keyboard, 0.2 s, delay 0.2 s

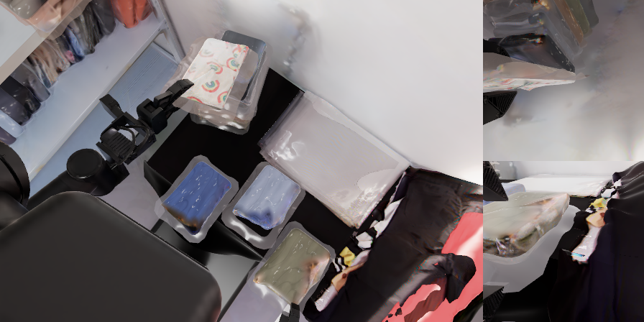R 161 1005 -299, 28 53 80, -18 85 -50, 94. L -151 761 348, 62 27 74, 11 -96 26, 24. Camera 1044, 0 98 18, 100 0 0

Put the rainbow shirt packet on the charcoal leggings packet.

L> d17 f13 w19 q1 x13
